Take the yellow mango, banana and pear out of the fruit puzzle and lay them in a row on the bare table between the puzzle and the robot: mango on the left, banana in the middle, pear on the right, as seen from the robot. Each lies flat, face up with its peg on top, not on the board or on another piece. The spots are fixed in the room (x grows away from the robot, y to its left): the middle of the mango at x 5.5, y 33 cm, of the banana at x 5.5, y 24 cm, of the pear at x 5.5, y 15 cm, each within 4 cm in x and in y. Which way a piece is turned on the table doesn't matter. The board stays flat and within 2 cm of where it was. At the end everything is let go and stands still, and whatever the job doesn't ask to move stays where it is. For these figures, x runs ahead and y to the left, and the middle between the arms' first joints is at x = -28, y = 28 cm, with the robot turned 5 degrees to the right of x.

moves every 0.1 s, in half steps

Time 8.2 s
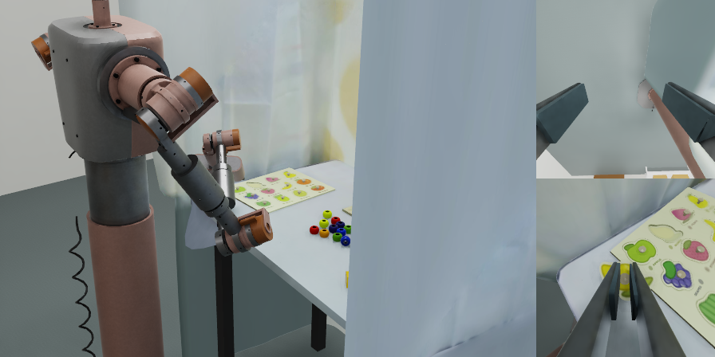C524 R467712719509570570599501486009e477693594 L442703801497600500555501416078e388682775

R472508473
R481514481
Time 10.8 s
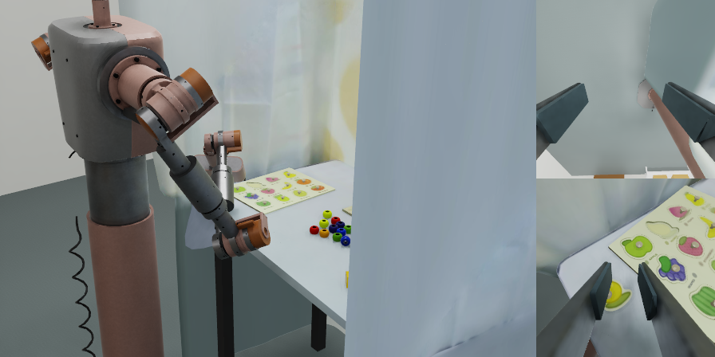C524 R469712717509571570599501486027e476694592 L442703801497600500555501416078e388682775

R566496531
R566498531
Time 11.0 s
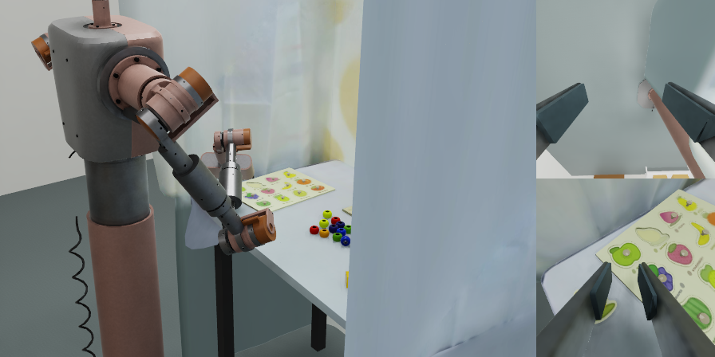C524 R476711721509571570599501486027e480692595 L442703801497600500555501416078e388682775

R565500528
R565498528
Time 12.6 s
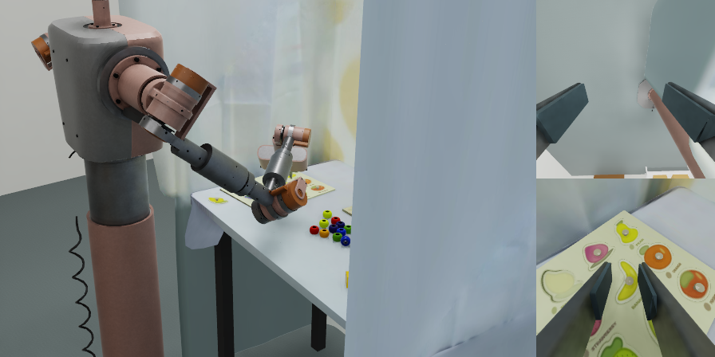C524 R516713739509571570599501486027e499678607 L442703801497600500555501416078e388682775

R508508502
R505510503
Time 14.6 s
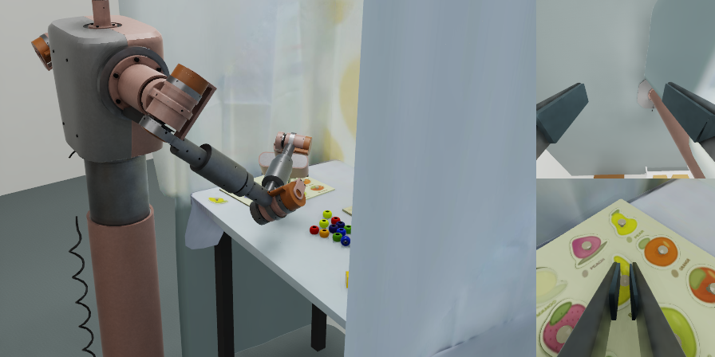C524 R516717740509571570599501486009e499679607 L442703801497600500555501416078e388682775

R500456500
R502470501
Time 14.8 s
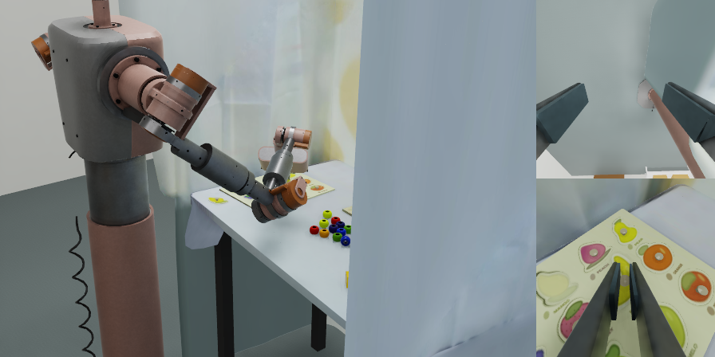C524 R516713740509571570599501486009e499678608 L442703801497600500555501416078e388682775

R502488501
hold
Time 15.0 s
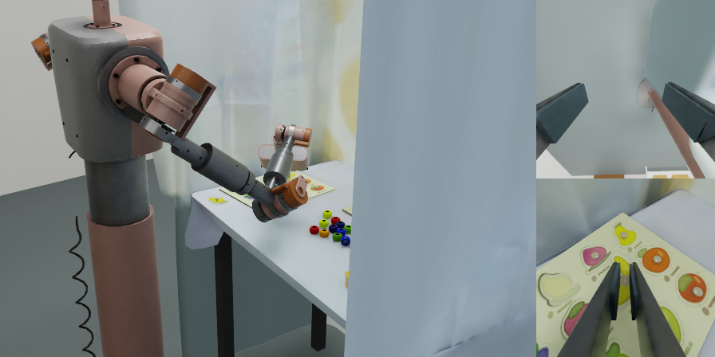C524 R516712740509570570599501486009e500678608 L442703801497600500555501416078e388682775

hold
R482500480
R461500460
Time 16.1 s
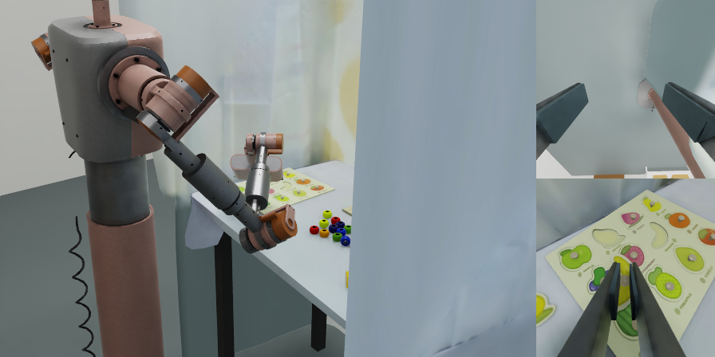C524 R495712717509570571599501486009e492689588 L442703801497600500555501416078e388682775

R453502450
R451502449e464522459
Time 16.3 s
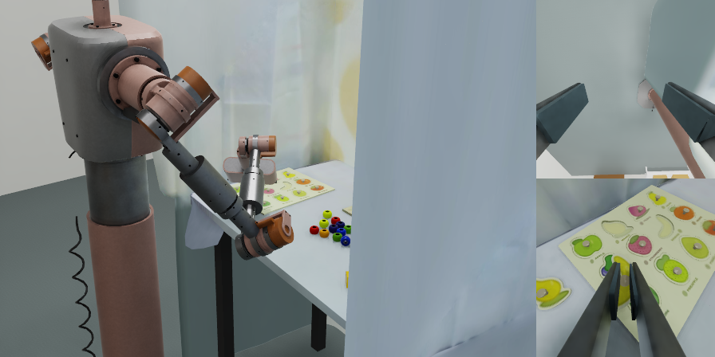C524 R490712712509570570599501486009e489691584 L442703801497600500555501416078e388682775

R451502449e461520460
R453500450
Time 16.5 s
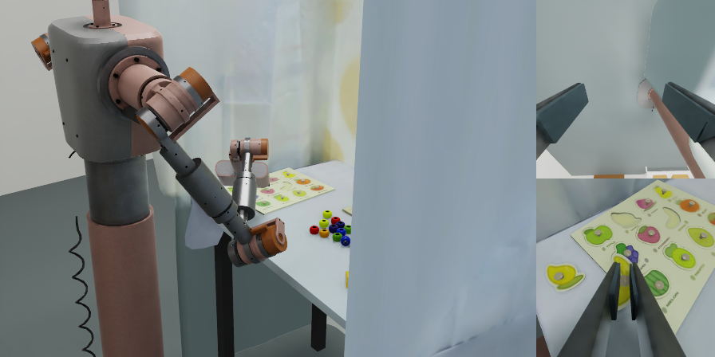C524 R485712707509570570599501486009e485693580 L442703801497600500555501416078e388682775

R457504452
R463508461
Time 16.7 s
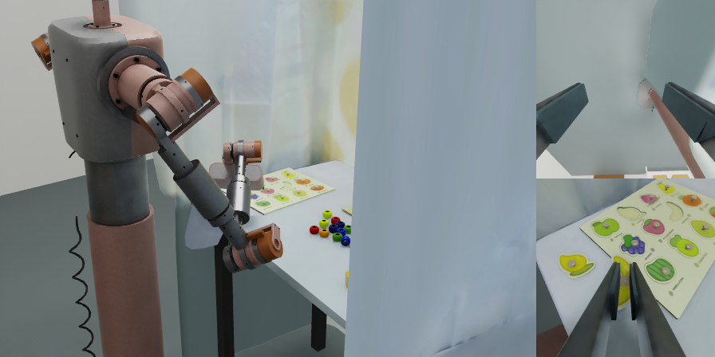C524 R481712703509570571599501486009e483694576 L442703801497600500555501416078e388682775

R469510470
R479514478
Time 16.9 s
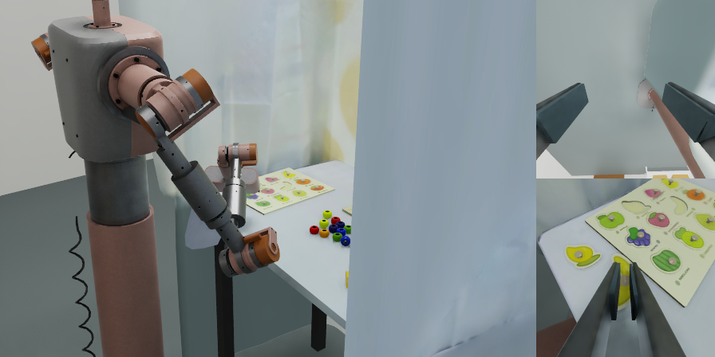C524 R479714700509570570599501486009e481694573 L442703801497600500555501416078e388682775

R484518483
R488518488
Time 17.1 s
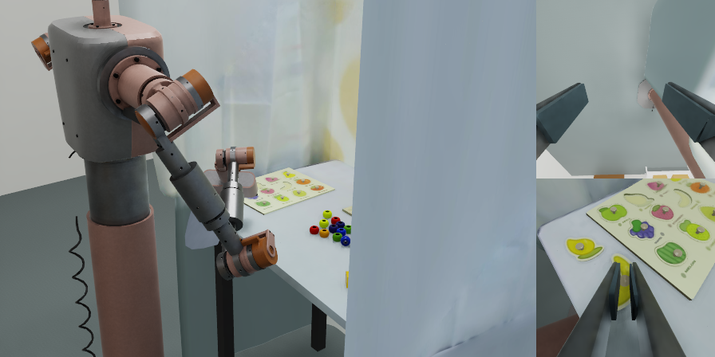C524 R477716698509571570599501486009e480695571 L442703801497600500555501416078e388682775

R491514492
R494508494
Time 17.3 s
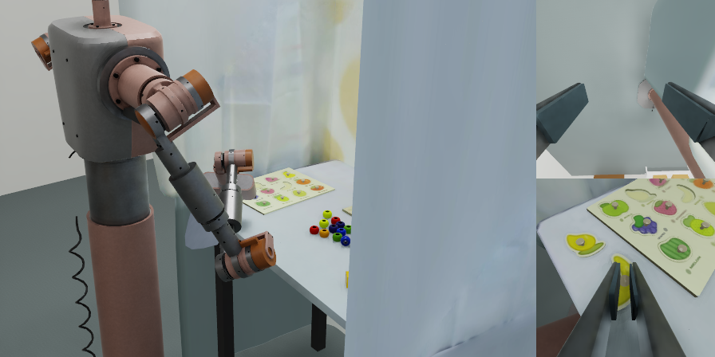C524 R477717697509571570599501486009e479695570 L442703801497600500555501416078e388682775

R496510495
R498512499e484504495
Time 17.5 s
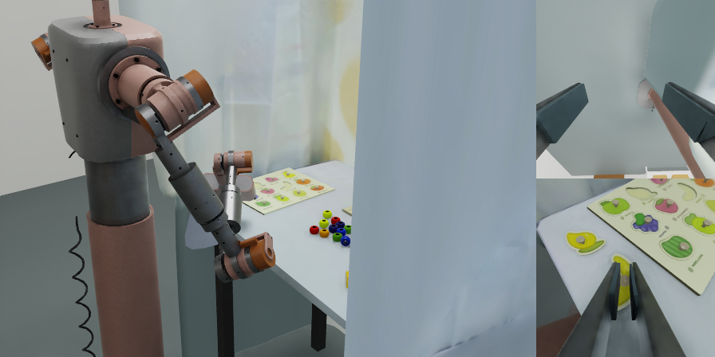C524 R476717697509571570599501486009e479695569 L442703801497600500555501416078e388682775

R498514499e484504495
R501514498
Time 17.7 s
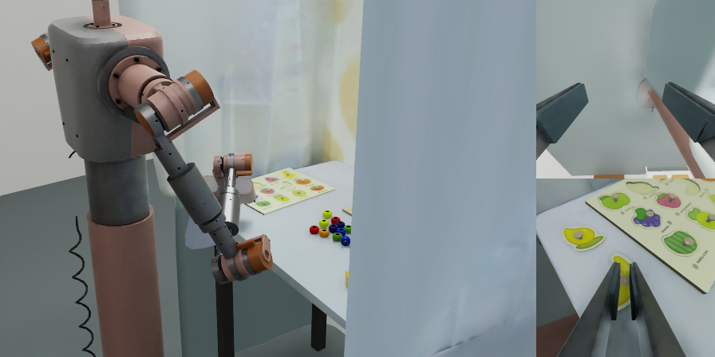C524 R476719697509571570599501486009e477696568 L442703801497600500555501416078e388682775

R498508499500500500519
R500502500500500500519
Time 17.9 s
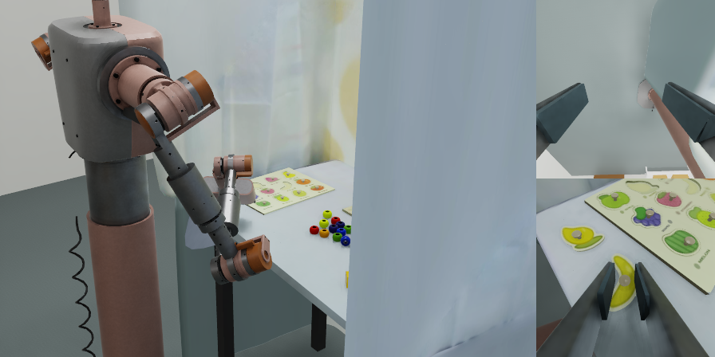C524 R476720697509571570599501485024e477696568 L442703801497600500555501416078e388682775

R500500500500500500507
hold
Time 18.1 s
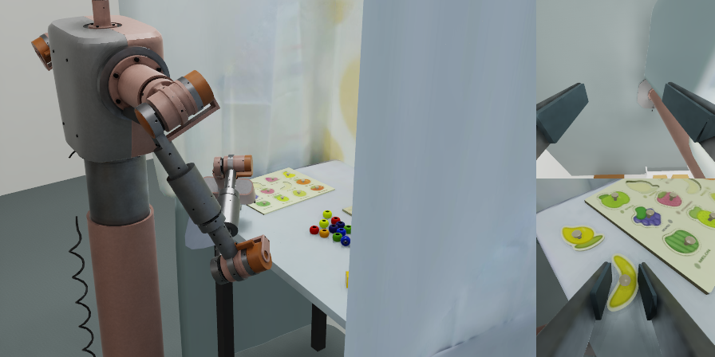C524 R476720697509571570599501485027e477696568 L442703801497600500555501416078e388682775

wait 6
R500482500
R500464500
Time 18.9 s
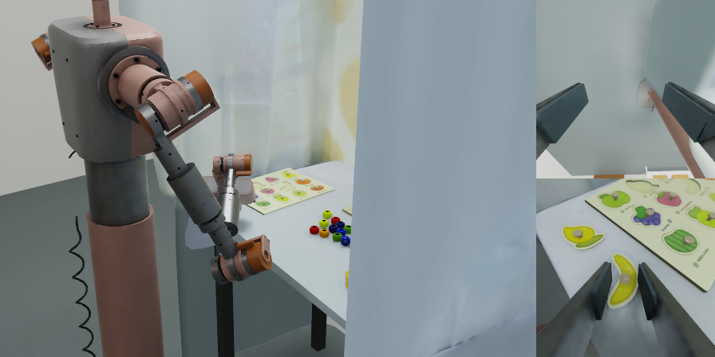C524 R476718696510571570599501486027e477696569 L442703801497600500555501416078e388682775

R512456519
R522458537501498498500
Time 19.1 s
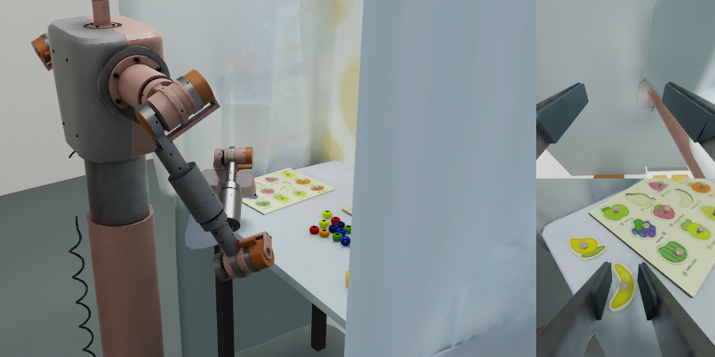C524 R477715698509571570599501486027e478695571 L442703801497600500555501416078e388682775

R531470549501496498500
R533484553
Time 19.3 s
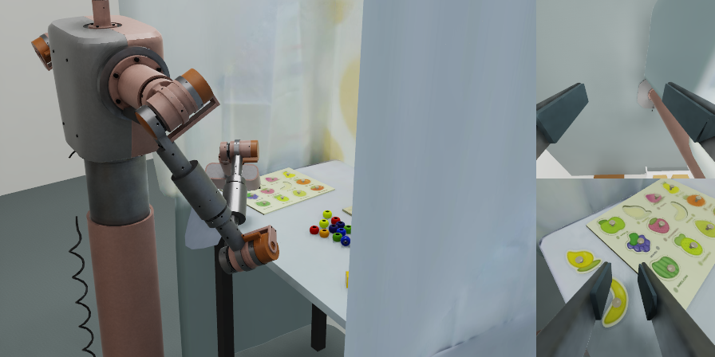C524 R480712704509571570599500487027e482694578 L442703801497600500555501416078e388682775

R538492556500498500500
R537496555500496500500
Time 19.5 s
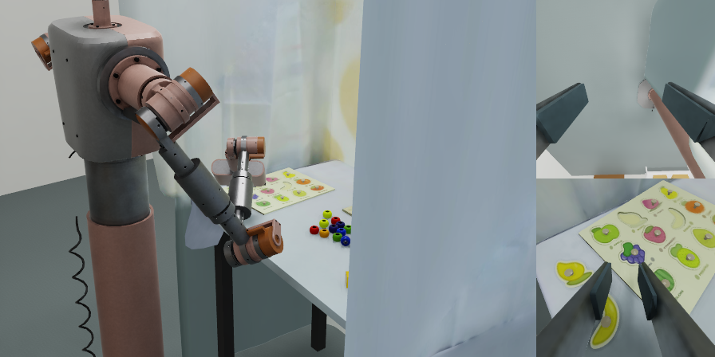C524 R484711709508571570599500489027e484693583 L442703801497600500555501416078e388682775

R537498555
R536498557500498500500e510488548
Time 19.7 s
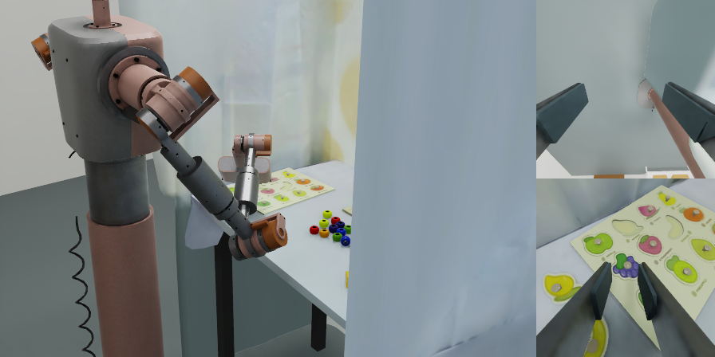C524 R488711715507571570599500490027e487691587 L442703801497600500555501416078e388682775

R536498557500496500500e509486550
R536498557
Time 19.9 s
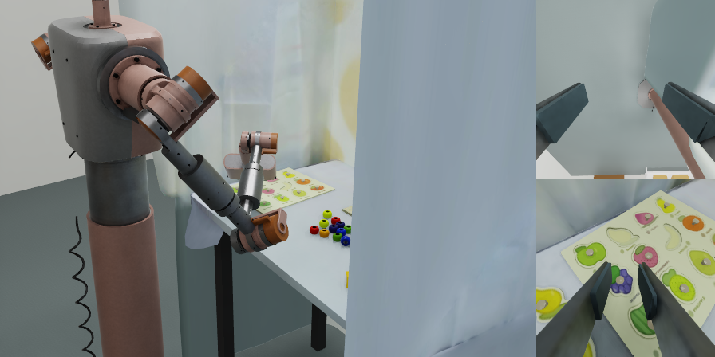C524 R491711720506571570600500491027e488690592 L442703801497600500555501416078e388682775

R537498555501498503500
R536498557
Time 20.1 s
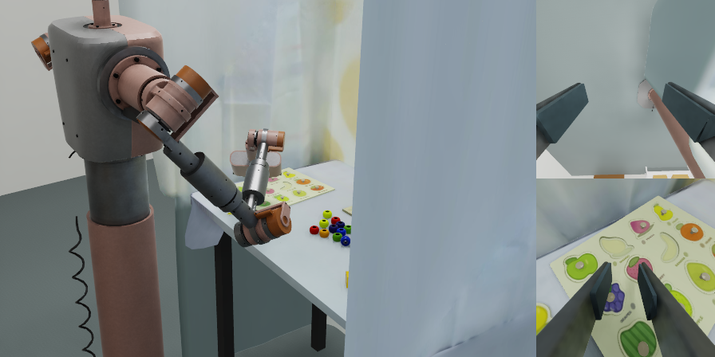C524 R495711726505571570600501492027e489688597 L442703801497600500555501416078e388682775

R537498558500498500500
R536498557
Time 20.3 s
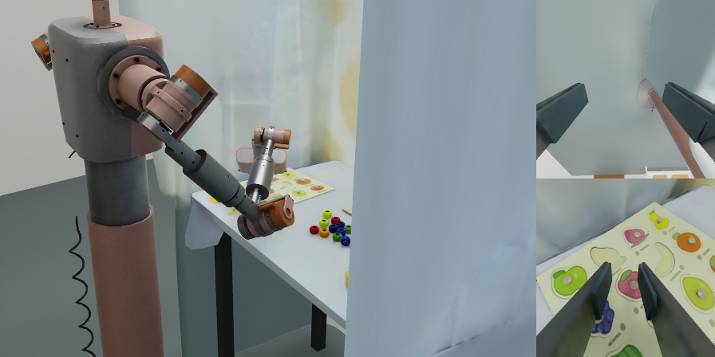C524 R499711732505571570600501493027e491685602 L442703801497600500555501416078e388682775

R536498557500496500500
R535498554
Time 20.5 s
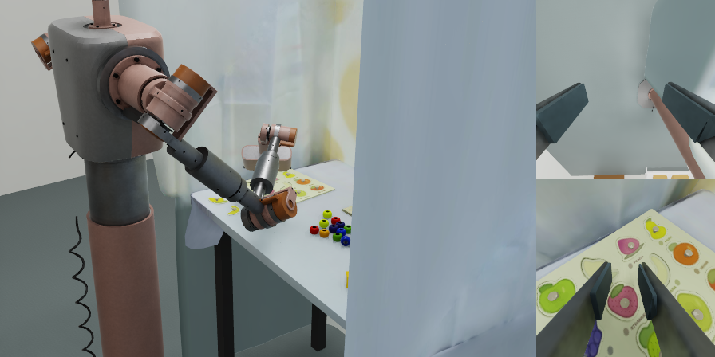C524 R502711736504571570600500495027e493683606 L442703801497600500555501416078e388682775

R537498555500498500500
R536498557500498500500
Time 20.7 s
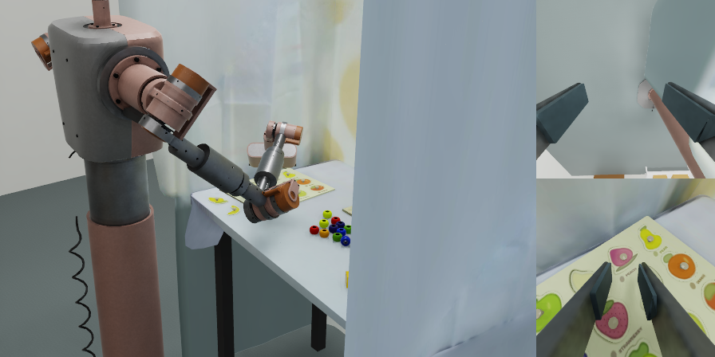C524 R506711743503571570600500496027e495679612 L442703801497600500555501416078e388682775

R534500556501498503500e526458546
R534500556501496503500e525456548
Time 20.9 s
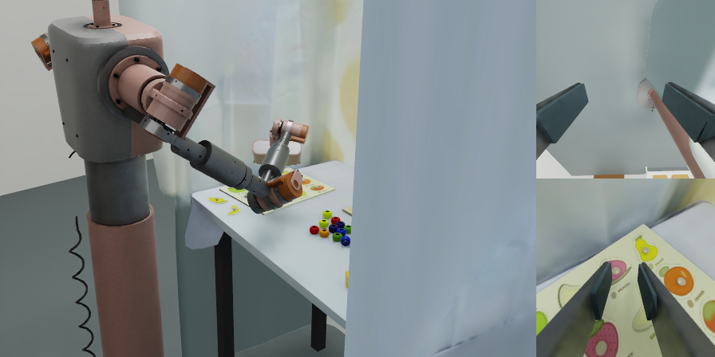C524 R510711749501571571600501497027e497675617 L442703801497600500555501416078e388682775

R535502550
R528500546
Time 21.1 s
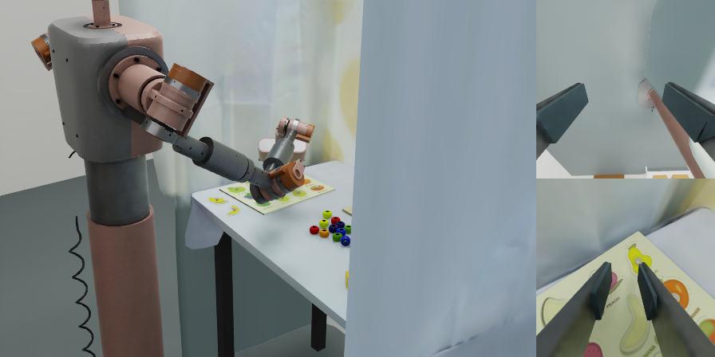C524 R513711754501571570600501498027e498671621 L442703801497600500555501416078e388682775

R522500537
R517504529
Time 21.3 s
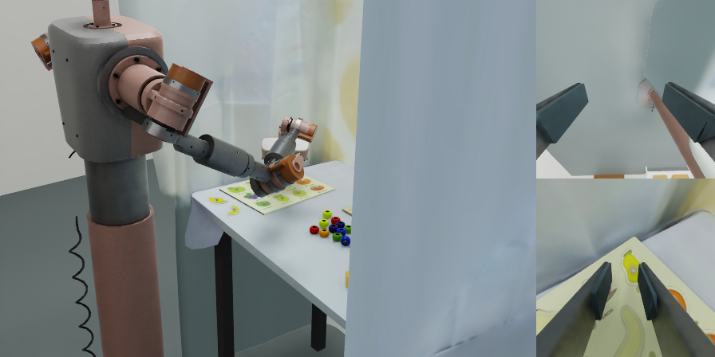C524 R515712758501571570600501498027e498668625 L442703801497600500555501416078e388682775

R514506523
R510506518
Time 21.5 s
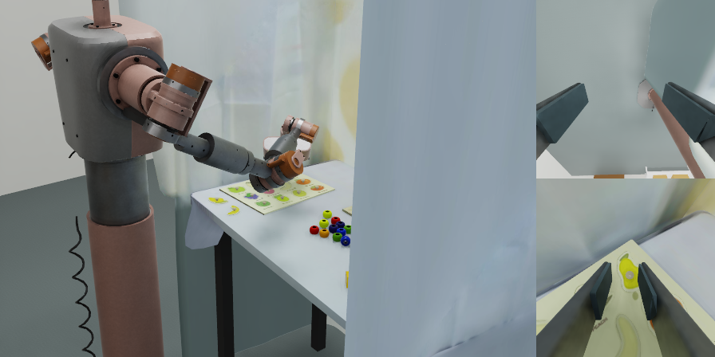C524 R516713760501571570600501498027e498667627 L442703801497600500555501416078e388682775

R508504514
R507504511
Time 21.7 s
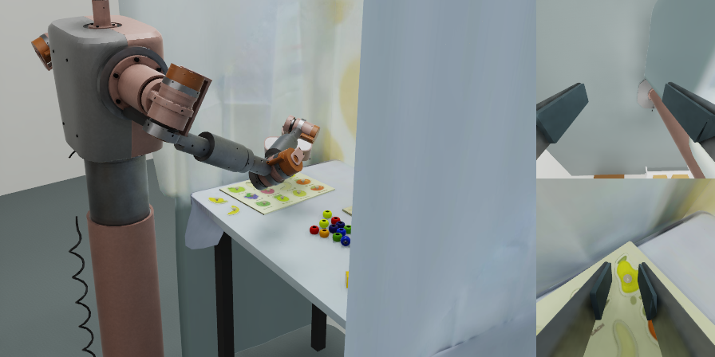C524 R517713761501571570600501498027e497666628 L442703801497600500555501416078e388682775

R505506508
R502510504
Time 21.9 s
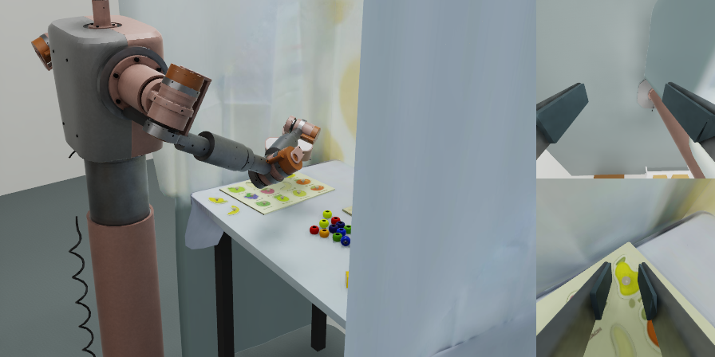C524 R518714762501571570600501498027e497665629 L442703801497600500555501416078e388682775

R502512504
R502510504
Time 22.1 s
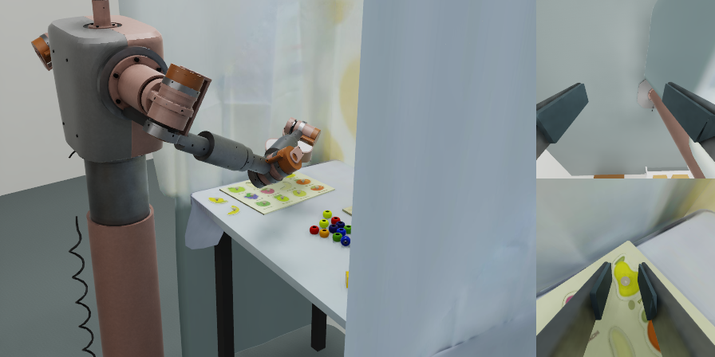C524 R518715762501571570600501498027e497665630 L442703801497600500555501416078e388682775

R501506503
hold
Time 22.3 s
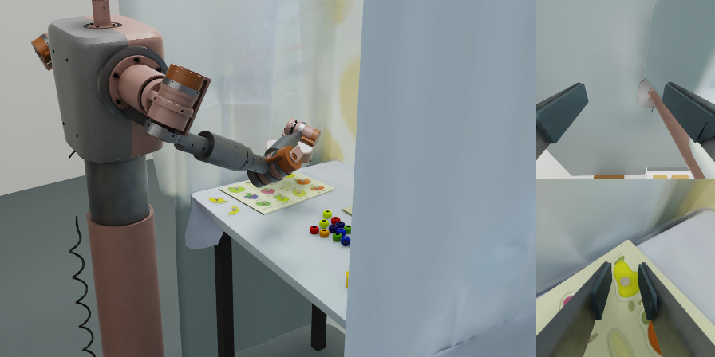C524 R518716762500571570600501498027e496665630 L442703801497600500555501416078e388682775

hold
hold
R500514500
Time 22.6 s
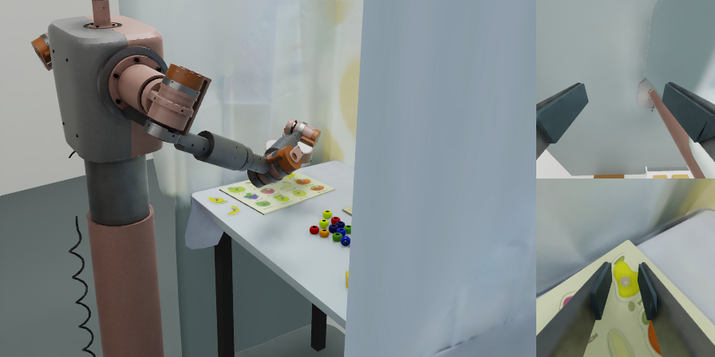C524 R518716762501571571600501498027e496665630 L442703801497600500555501416078e388682775

R502528501
R500522500
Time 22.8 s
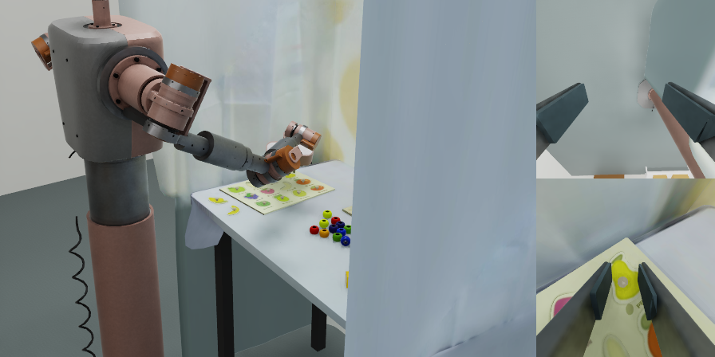C524 R519718762501571571600501498027e496665630 L442703801497600500555501416078e388682775

R498508499500500500478
R499500502500500500478
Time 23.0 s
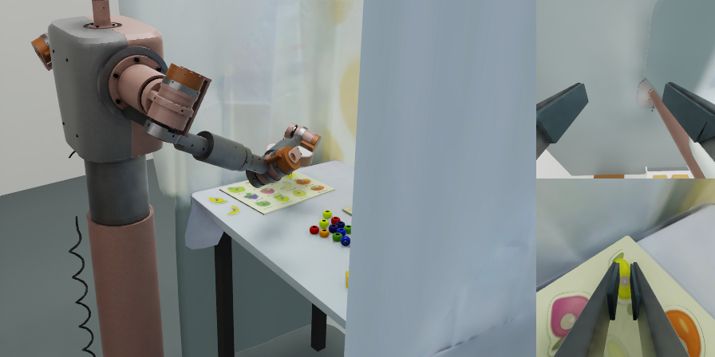C524 R518719762501571571600501498011e496665630 L442703801497600500555501416078e388682775

R500500500500500500495
hold
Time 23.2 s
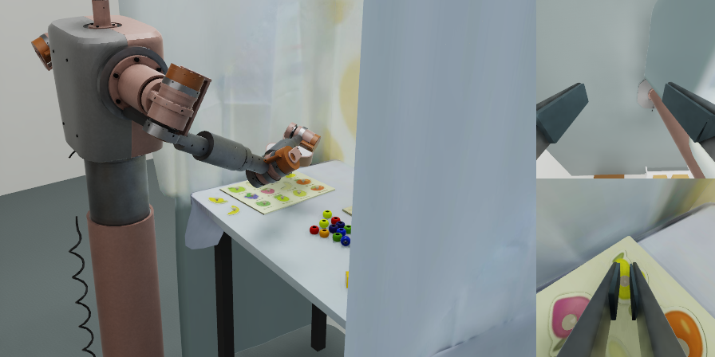C524 R518718763501571571600501498009e495665630 L442703801497600500555501416078e388682775

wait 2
R500492500
R500482500
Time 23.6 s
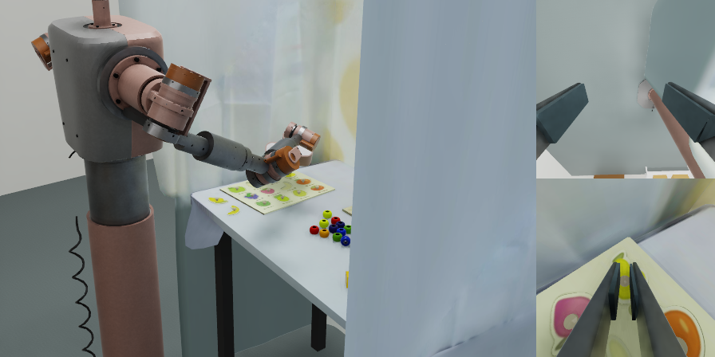C524 R518718763500570571600501498009e496665630 L442703801497600500555501416078e388682775

R500468500
R500458500
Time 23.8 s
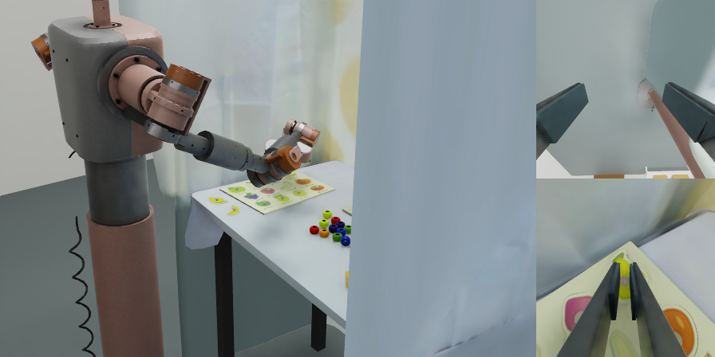C524 R517714763500571571600502498009e496665630 L442703801497600500555501416078e388682775

R502472501
R502490501
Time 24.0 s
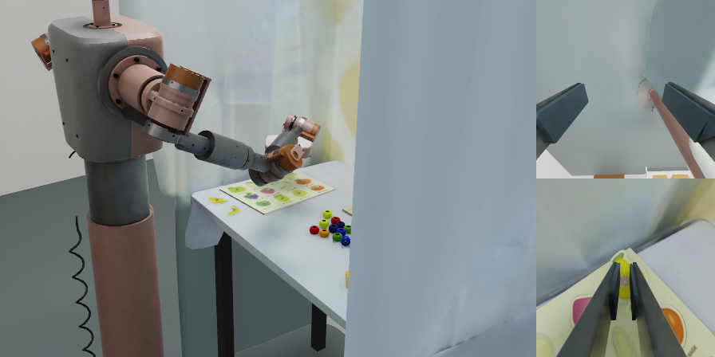C524 R517711763500570571600501498009e497664630 L442703801497600500555501416078e388682775

hold
hold
R491500473
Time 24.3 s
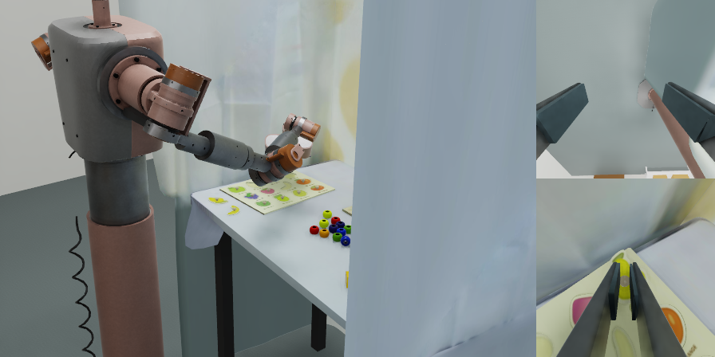C524 R517711762500570571600501498009e498665629 L442703801497600500555501416078e388682775

R482500445
R478502433
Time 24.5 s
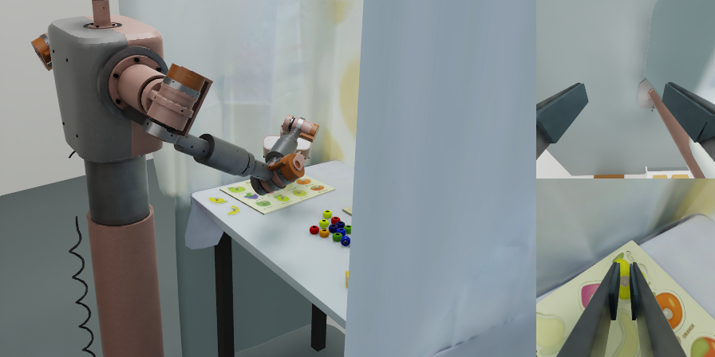C524 R515711756500570571600502498009e499669623 L442703801497600500555501416078e388682775

R476504432
R476502432
